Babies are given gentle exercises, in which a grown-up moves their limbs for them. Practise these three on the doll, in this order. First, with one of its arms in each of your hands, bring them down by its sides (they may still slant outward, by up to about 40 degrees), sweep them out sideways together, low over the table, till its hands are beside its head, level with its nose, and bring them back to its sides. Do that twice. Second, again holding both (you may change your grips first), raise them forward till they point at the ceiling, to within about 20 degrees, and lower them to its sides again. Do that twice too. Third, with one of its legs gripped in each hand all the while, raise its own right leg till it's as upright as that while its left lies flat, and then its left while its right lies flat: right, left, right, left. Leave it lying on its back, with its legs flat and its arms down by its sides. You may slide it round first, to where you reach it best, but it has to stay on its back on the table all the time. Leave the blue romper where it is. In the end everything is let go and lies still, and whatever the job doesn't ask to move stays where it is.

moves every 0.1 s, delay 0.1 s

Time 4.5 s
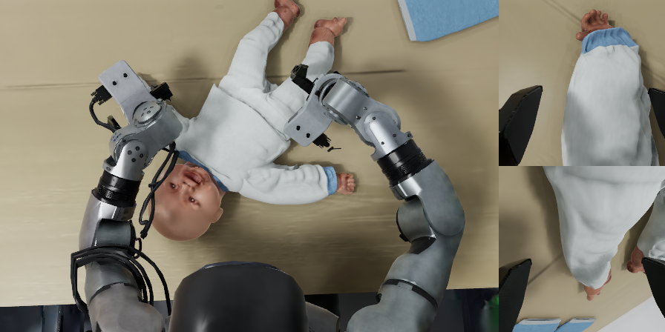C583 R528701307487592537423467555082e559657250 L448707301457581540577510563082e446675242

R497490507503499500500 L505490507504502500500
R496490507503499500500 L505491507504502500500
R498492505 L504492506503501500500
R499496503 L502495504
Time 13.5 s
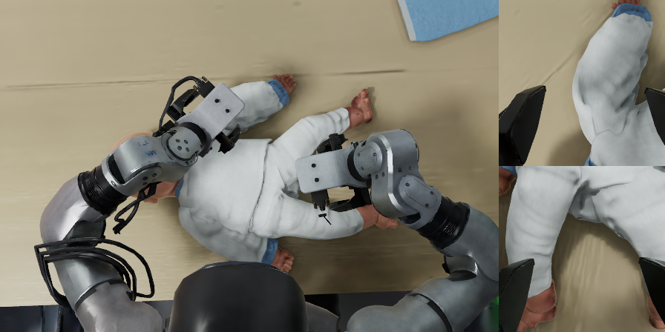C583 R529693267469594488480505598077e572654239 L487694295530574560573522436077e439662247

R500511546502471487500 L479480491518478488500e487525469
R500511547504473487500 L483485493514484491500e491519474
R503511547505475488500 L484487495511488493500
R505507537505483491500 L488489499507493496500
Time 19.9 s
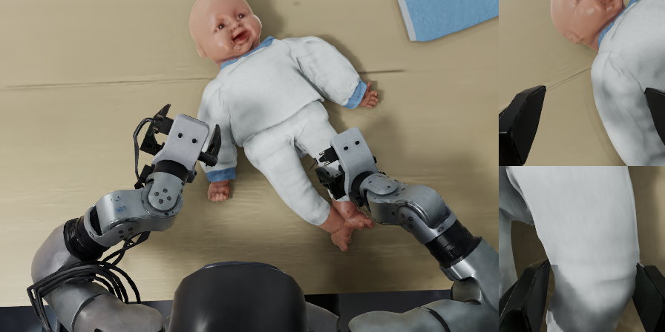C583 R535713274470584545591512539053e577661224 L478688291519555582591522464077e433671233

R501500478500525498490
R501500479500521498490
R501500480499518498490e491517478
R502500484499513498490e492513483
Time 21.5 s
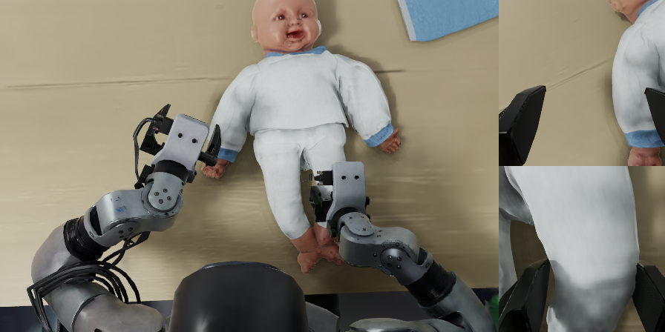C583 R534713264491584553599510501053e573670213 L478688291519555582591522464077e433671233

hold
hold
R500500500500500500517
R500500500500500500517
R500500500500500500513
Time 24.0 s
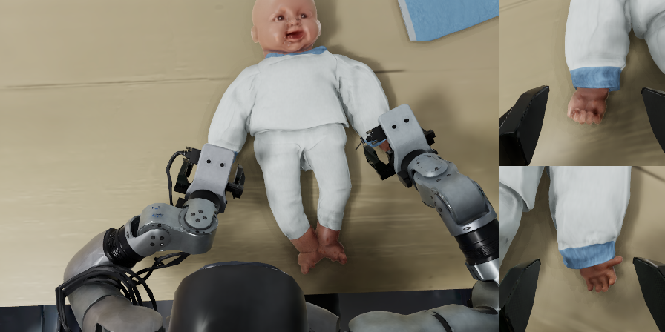C583 R558705285484584552590491542068e580653224 L486705275512574566596509473071e441680230

R502496505 L503500499
R502496504 L503500499
R502497504 L502499500
R502498503
R502498502
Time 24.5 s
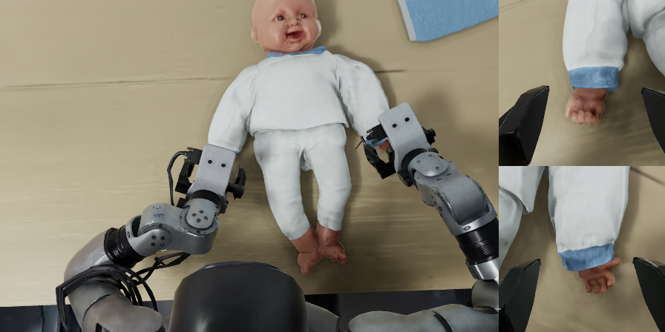C583 R558705285484583553590491542068e580653224 L486705275512574566596509472071e441680230

R500498501
hold
hold
hold
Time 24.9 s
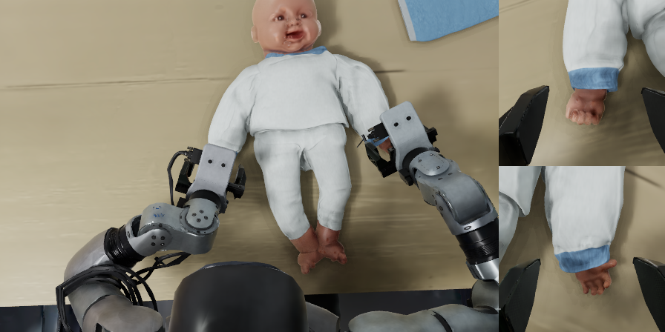C583 R558704286484583554591491541068e580653224 L487705275512574566596509472071e441680231

hold
R499507503499500499506 L501507504497500501500
R498514507498500499506 L502513508495500502500
R499522510497500498500 L502521511492500503500
R500528509496501498500 L502525512491500504500
R501527512496500496500 L500525515490501505500
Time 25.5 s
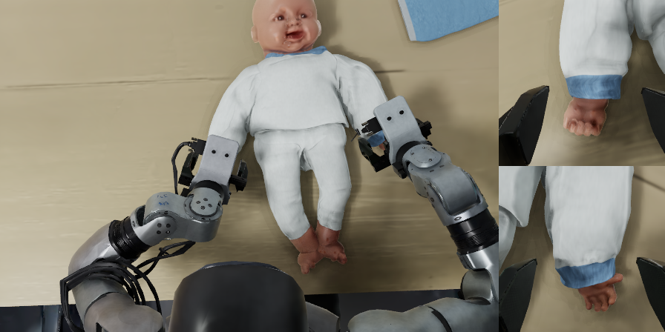C583 R557708289484583553590491542074e578656227 L487710278511578561595509472071e443680233

R503526514497499495500 L498524517491502506500
R505517515498499490500 L496516519491502511500
R505511515499500487500 L497510519492501515500
R504505511500501488500 L498505514493500514500
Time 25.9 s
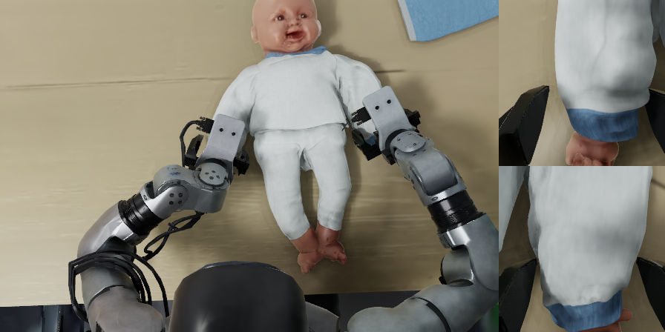C583 R556715295488585551589486543074e573660233 L487716285505585553594514468071e447678240

R505504506499502490500 L495506508495499511500
R504503502499502494500 L495504504497499506500
R501502501500501497500 L497501502499500503500e506502500
R501502500500500498460 L499499501500500501460e505503499
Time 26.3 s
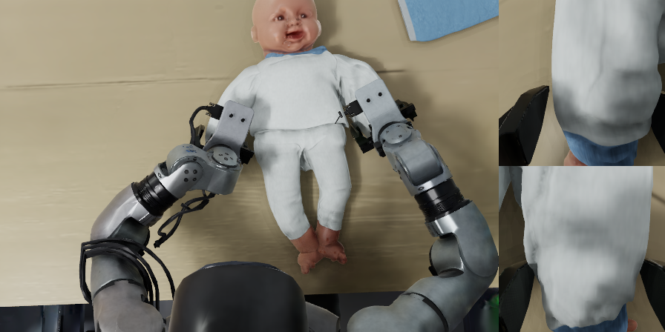C583 R557716297497586551589478541074e571661237 L487717288496588548592522467071e452675245

R499501500500500499460 L499499502501499501460
R499501500500499499460 L498499503501499501460
R499501500500499499460 L498499502501499500460
R498501500500499500460 L498499502501499500460
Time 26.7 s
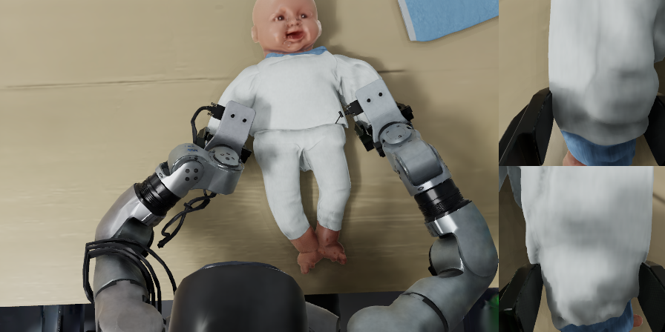C583 R557716297498586552589477540060e571661237 L487717287496588547591522466057e453676245

R499501500500499500460 L499498502501499500460
R493501493499501499490 L494498499500500501490
R488500487499502499490 L489498495
R479500476498505500490 L481497488499501501490
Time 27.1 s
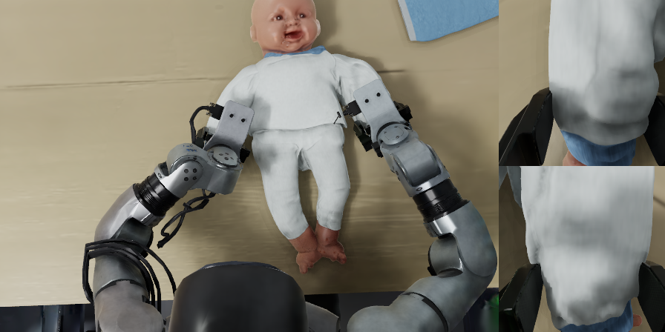C583 R556716297500585553588476540060e570662236 L486717287496588547591523466057e452676244

R474500469497507500490 L475497482498502501490
R470498465496508499490 L473496479498502501490
R470497462496508499490 L472496479498502501490
R473497464496507499490 L475496481498502501490
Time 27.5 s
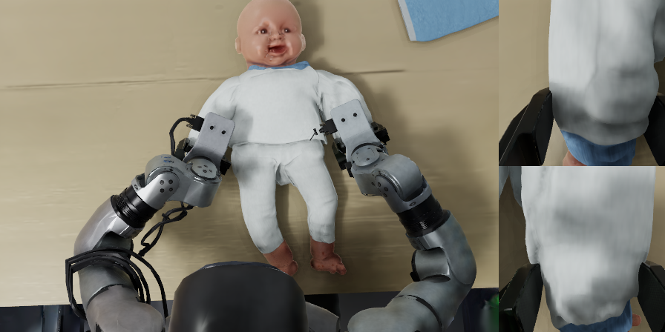C583 R546716287504586551591476533060e566670233 L477716281495589546591523465057e444676240

R476496468497506499490 L477497483499503501490
R484497477497504499490 L484498487
R489498483498502499490 L489498491
R495499491e505498498 L495498496
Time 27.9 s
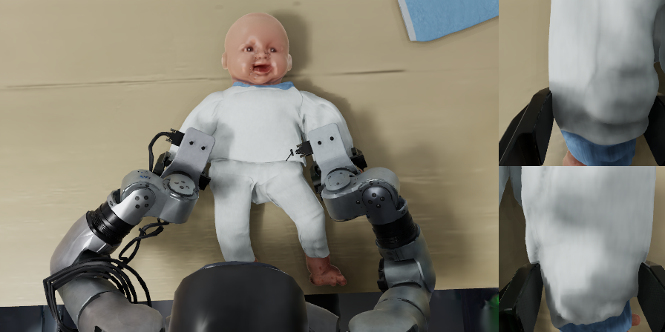C583 R538715277509588547593476527060e558679229 L470716275495589544589524462057e437675234

R497500495e507496499 L498499499
R498501497
R498501497
R499500497
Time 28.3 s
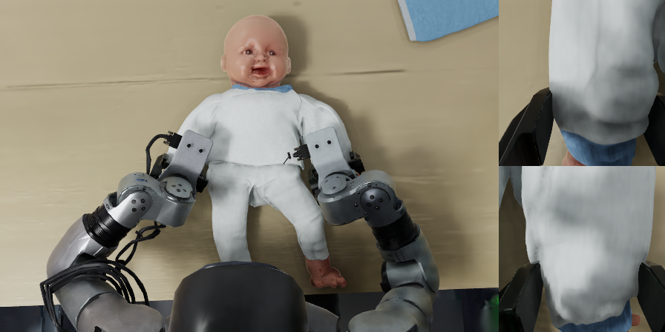C583 R537715276510588547593475526060e559678229 L469715275495589545589524461057e437674233

R499500497
R499501498
R499501498
R499501498
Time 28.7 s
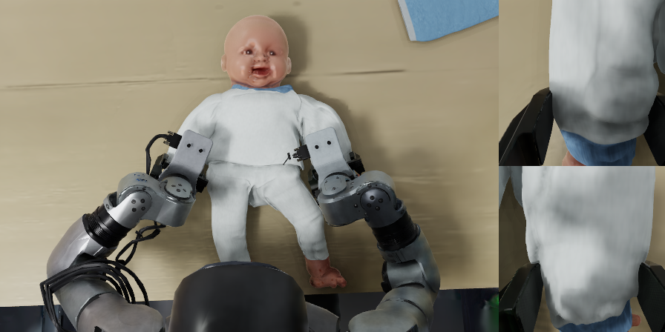C583 R537714276510588547593475527060e559678229 L469715275495589545589524462057e436674233

R499501498
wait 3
R499501498 L498500498
R499501498 L496500496
R500501498 L497500497
Re505496500 L498500499
R504499502500497500490e511491503 L497500502499504500490
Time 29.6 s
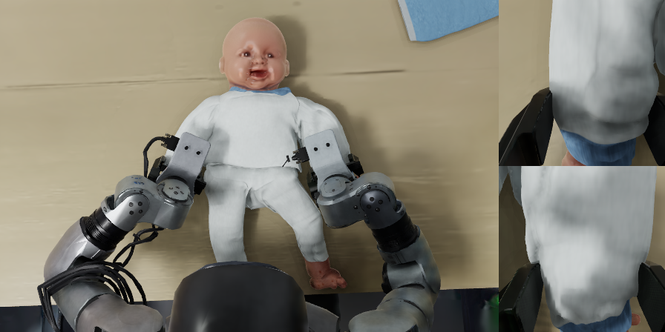C583 R537715275509588547593476528060e560678229 L468715274495589545589524462057e435674232

R507499504499494499490 L494499504498508501490
R512497507499487499490 L488498508498516502490
R517496510499481498490 L485498510498522503490
R521494512500476496490e530463506 L484498511498527504490
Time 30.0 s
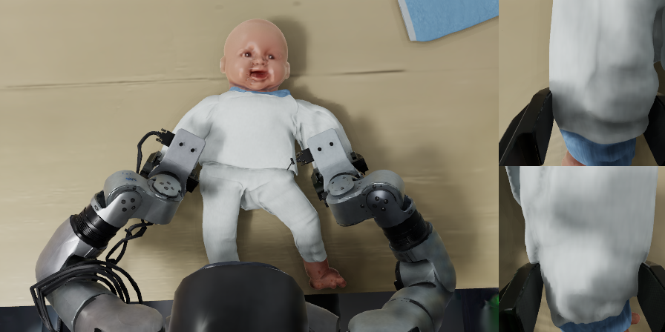C583 R539715275503590544589478539060e565673230 L465715276500590543585523453057e433670233

R522493515501474495490e532453506 L484497511498530505490e483465504
R519494516501473495490 L483497512498530507490e484461505
R516495518500473496490 L483498513498530508490
R517494521500474493490 L486502513495529510490
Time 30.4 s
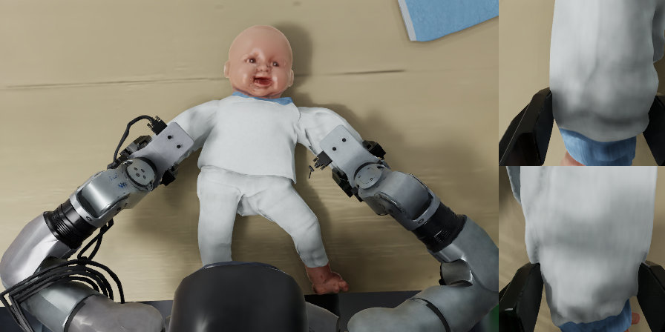C583 R545714278492591541572477566059e574659233 L460712280512591541564524427057e428660235

R516495523499474492490 L486503514494528512490
R515495526498474490490 L488504517494527515490
R514496527497474489490 L489504519494526516490
R512496528497475488490 L491504522495525517490
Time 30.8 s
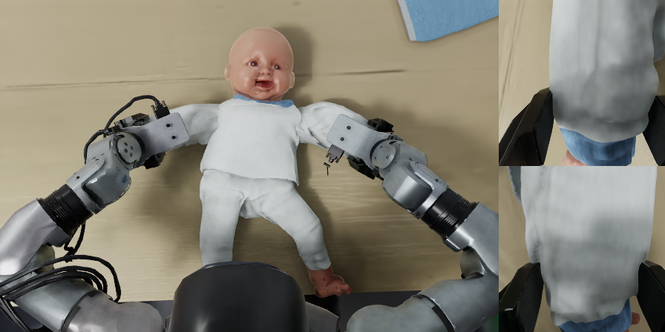C583 R549711286488593536545473585059e575650237 L457711288514593533532527409057e428652239

R510497529498476487490 L494503524497525517490
R507497531499476487490 L498502526499525517490
R505496533500475487490 L501500527500525517490
R501494534501474487490 L505499528501526515490
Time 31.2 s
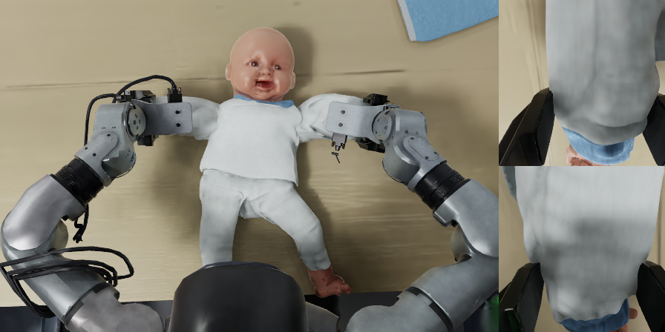C583 R550711295490595529515473595059e570648244 L456711297507596527498528404056e434651246

R498492535503474488490 L509498528502527514490
R496492533504475491490 L511498525503525510490
R494491531505477493490 L513497523502524508490
R495491525504483495490 L511497517502518505490
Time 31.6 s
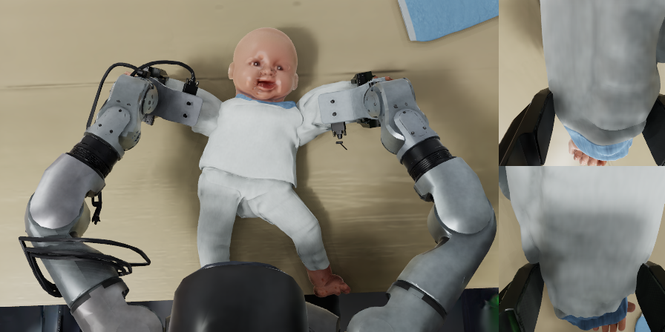C583 R548711304493596526482473595059e563648250 L459710307503596528465527410056e441651252

R497491519504488497490 L508497512501513503490
R499491514504494499490 L505497506501507502490
R500491510504497499490 L503497504500503502490
R500491509504499499490 L502497502
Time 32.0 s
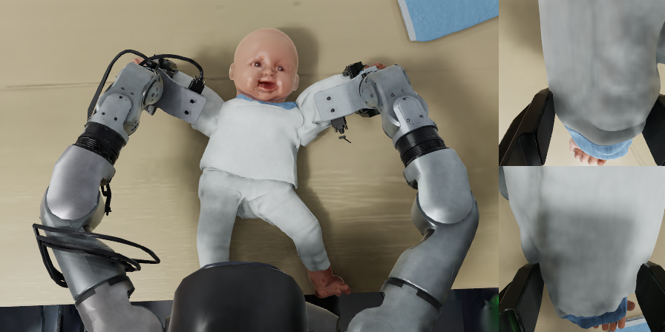C583 R546711308491596525468473591059e559649253 L461710310505596529452527417056e445651254

R500491509504500499490 L501497502
R501491510504500499490 L501497502
R501491509504500499490 L501497502
R500492508503500500490 L501497501
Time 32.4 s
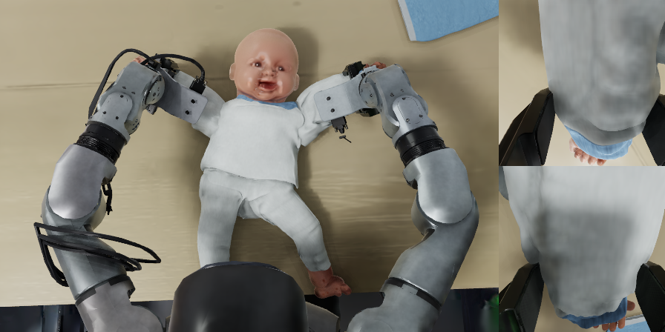C583 R546710308492596526467473591059e559649253 L462710311505596529451527417056e446651255

R499494506 L500498501
R499496505
R498498503
R498499501
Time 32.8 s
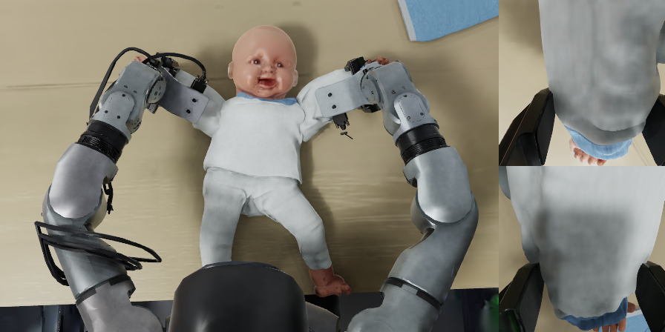C583 R547709310493596528468471590059e558648253 L462710311504596529450527417056e446651255

R498499500
R498499500
hold
R501500497500504501490 L497501497500495499490
R504501493500509501490 L494501494500491498490
R507503486499516504490 L490502487498483496490
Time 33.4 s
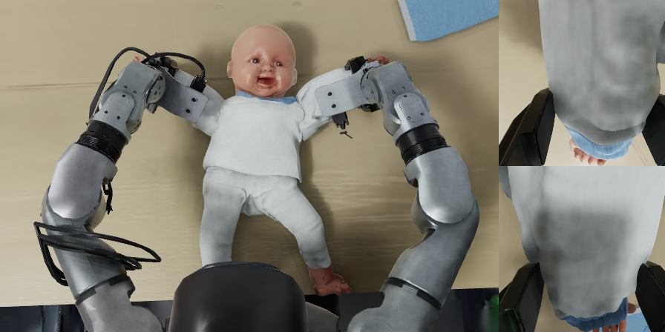C583 R547708310493596529470471591059e559648252 L461710310503596529453527416056e445651254

R510505481498522506490 L487504483497477494490
R509505478498525508490 L487505481497474492490
R508505478498526509490 L487504480497473490490
R506505478499526510490 L490504479498473488490
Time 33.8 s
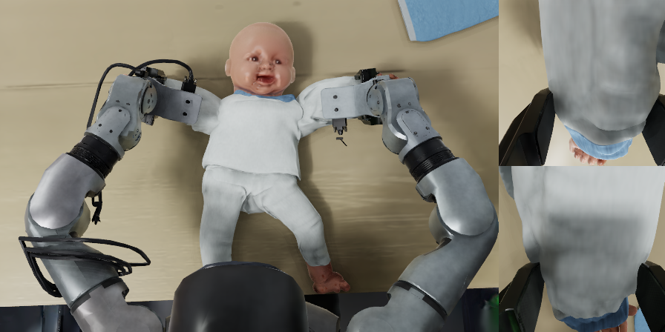C583 R549710304492595529495471595059e565648249 L457711305502596527477527406056e440651251

R505504478500526510490 L492503479498473487490
R504503478501526510490 L495502479499473486490
R502503478502526510490 L496502478500473485490
R500502479504526510490 L499502475501473486490
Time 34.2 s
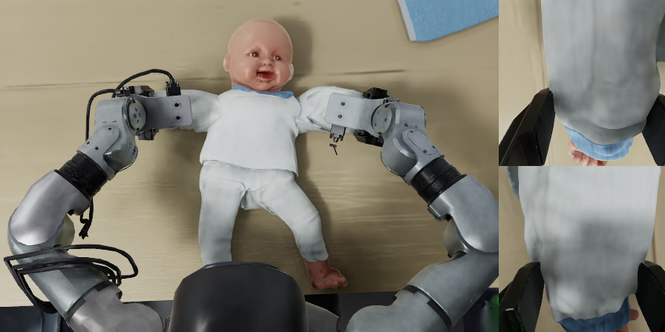C583 R550712295488595530527474593058e570650243 L455712298508595529511528405056e434652246

R499501480506527508490 L502502474501473486490
R497501479506527506490e506523479 L507501473502473487490e489519480
R496501478505528505490e502530479 L510500474504473488490e493525480
R495500479505528503490 L512498475504472491490
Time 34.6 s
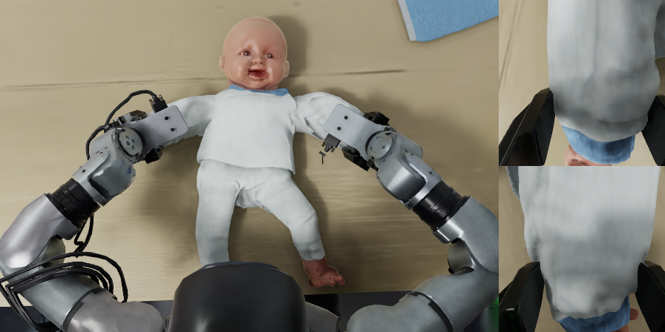C583 R547713287487591538558476578058e572656237 L456715288511593535546526415056e430658239

R494499479504528502490 L514497476504472493490
R491500479503528501490 L514497478504472495490
R489501478503528502490 L514497478504472496490
R487501479501525502490 L513497480503475497490
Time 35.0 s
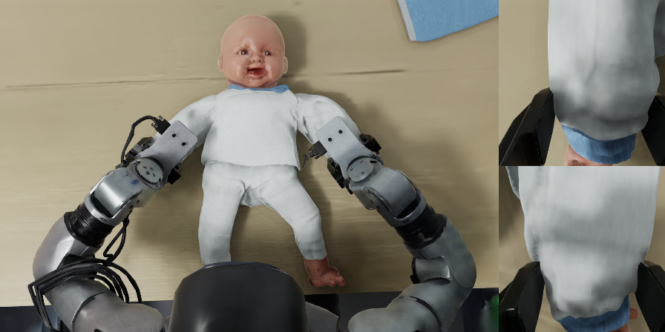C583 R543714281499589546582474552058e567670232 L462716279504591541574525438056e434671234

R485503480500522503490 L513498481501476496490
R489503485500516502490 L509500486501482497490e499504493
R492503488499511501490e501502494 L506501490500487498490e494497497
R497503492499505500490e506497497 L502502493500493500490
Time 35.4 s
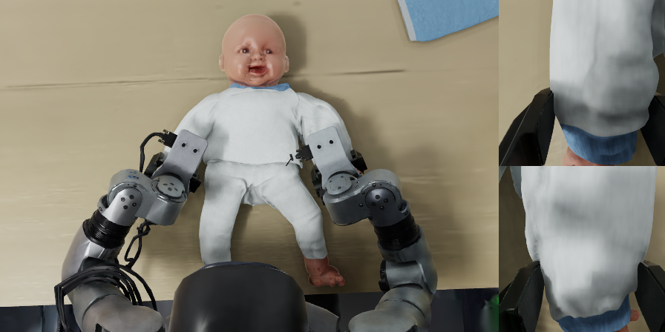C583 R538714276507588547592476530058e559678229 L467715274497590544588523458056e439679231

R499503494 L499502496500496501490
R502503496499497499490 L494501499500502502490
R506503497498493499490 L490500502499507502490
R512502501498485498490 L485499505498515503490
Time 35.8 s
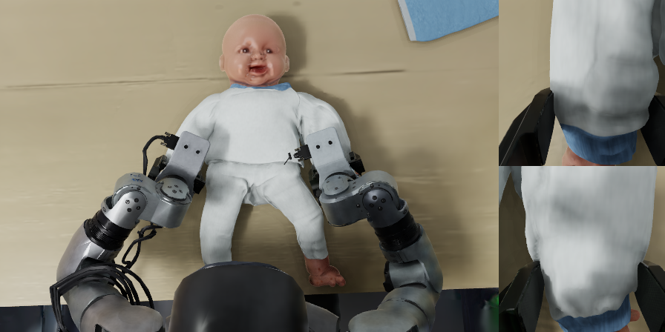C583 R537714276508588547593477528058e561676229 L468715274497590544589523460056e438677231

R517501503497479497490e528473503 L481499508498520503490e480476504
R520499504497474496490e536460504 L479498510498525504490e474465504
R519500504497472496490 L480498511499528505490
R517502506497472496490 L481499514499528507490
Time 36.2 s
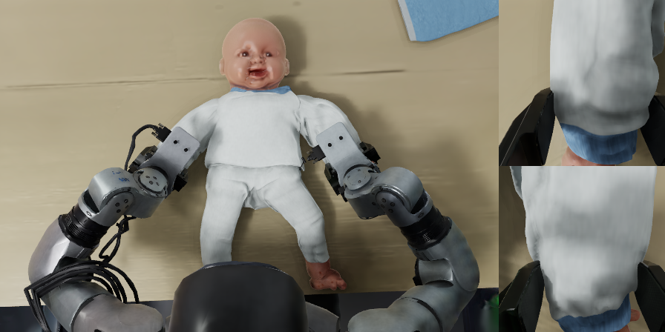C583 R543712278498589545583476551058e569667232 L463714277507591540575521438056e432668233

R516502507496472495490 L482499514499528508490
R516503509495472493490 L484501515497528509490
R516505509493473491490 L485503515496528511490
R515506512493474489490 L487504518495527513490
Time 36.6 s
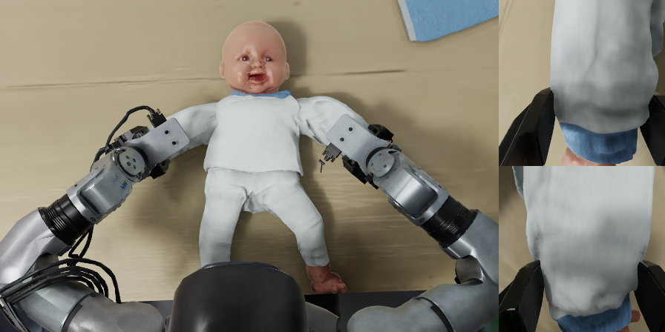C583 R548710284488590542560473575058e575653235 L457711284514592536548526416056e427656236

R514507514493474488490 L489505520495526515490
R512508516493474487490 L492505522496525516490
R510507518494474486490 L494504523497525516490
R506506521495474486490 L498503524498526516490
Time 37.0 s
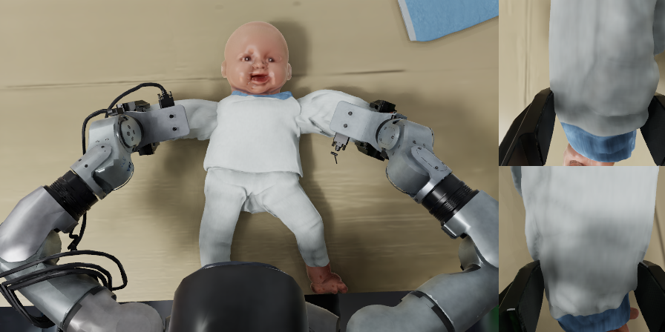C583 R551709293489593534531471590058e573648240 L455710293510595530516528405055e431651243

R503505523496474487490 L501502526500526515490
R500505524498474488490 L505502526501526514490
R496504524499473488490 L509501526502527512490
R493503521499474490490 L512500524502526509490
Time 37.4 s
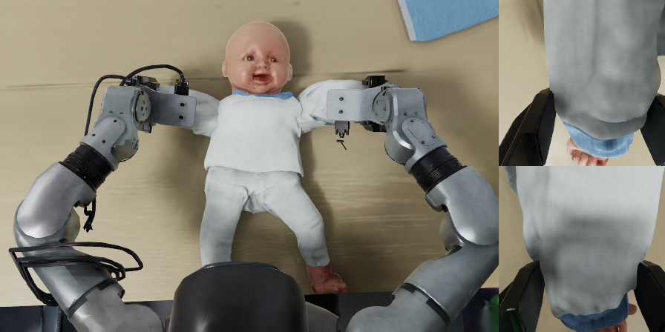C583 R551708303493595530499470595058e566647247 L456710303502596527482527406055e438651250

R491503519499475493490 L514500522502526506490
R493504512499482496490 L512500515502519503490
R495504506499487497490 L509500509501514502490
R497504501498493498490 L507500504500508500490
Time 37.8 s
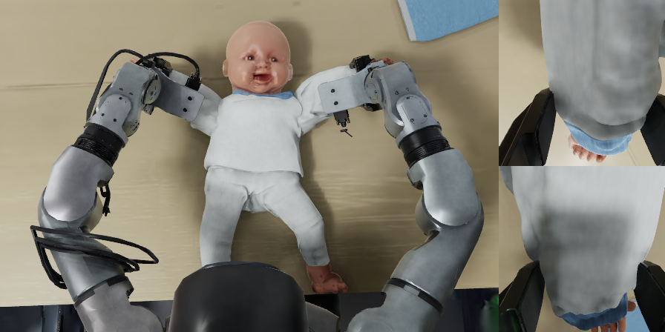C583 R548707311493595530473469591058e560648252 L459709310501596529456527414055e445651254

R499505498498496499490 L505501501500504500490
R500505496498498499490 L504501500
R499505495 L504501499
R499505495 L504501499
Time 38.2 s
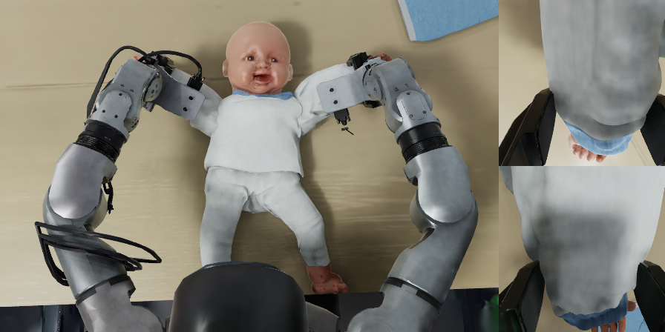C583 R547707311492595530469469590058e558648253 L460709311502596529452526416055e446651255

R499505495 L504501499
R499505495 L504501499
R499505496 L503501499
R500504497 L503501499
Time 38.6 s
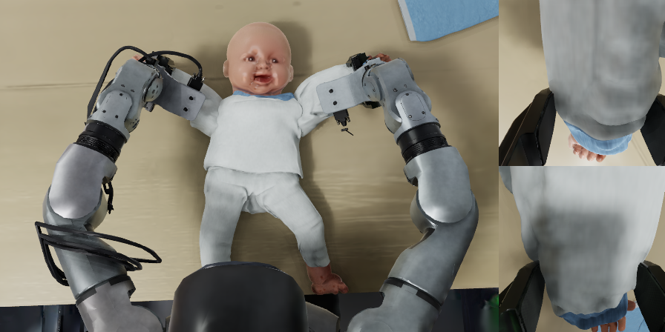C583 R547708311493595530468469590058e558648253 L460709311502596529452526416055e446651255

R500503498 L503501499
R499501499 L502500500
L501500500
hold
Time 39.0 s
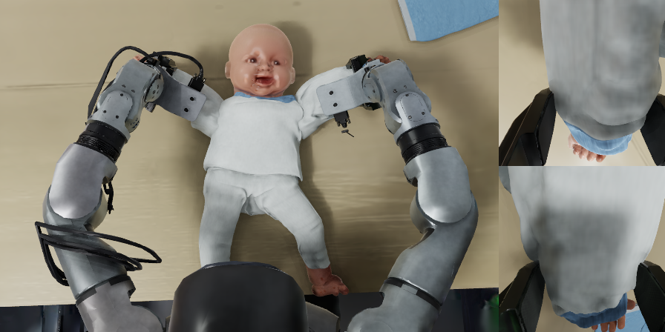C583 R547708311493595529468470590058e558649253 L461709311502596529451526417055e446651255

hold
hold
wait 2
R502500497500505501490 L497501497500495499490
R505501493499509502490 L494502494499491498490
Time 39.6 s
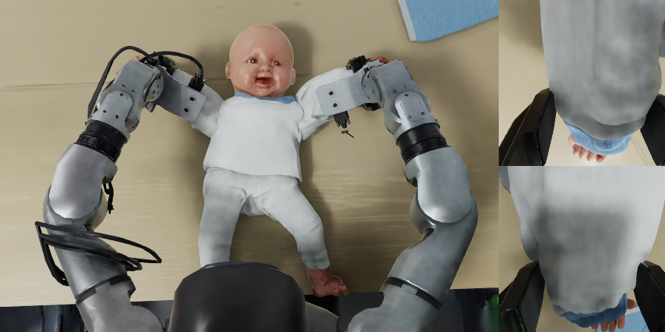C583 R547709310493596529468471590058e559649253 L461710311503596529452527417055e445651255

R507502488499516505490 L490502489498484496490
R510502485499521507490 L487503485497478495490
R509501483499525509490 L487503483497475492490
R509500484500526510490 L487502483497473490490
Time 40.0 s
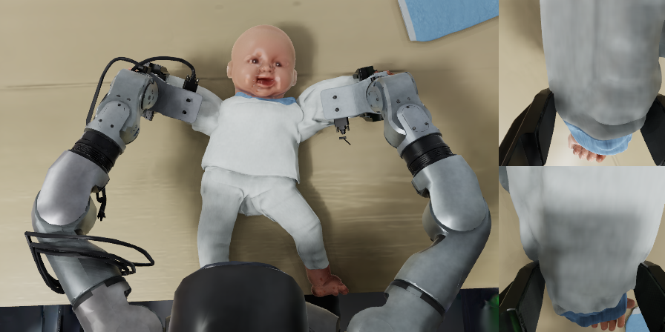C583 R550711305493596527486473595058e563649250 L458711307502596527470526408055e441652252

R506499485502527511490 L489501483498473488490
R505498486503527511490 L490500484499473488490
R502497486504526511490 L493500482500474487490
R501496487505526511490 L495500482501474486490
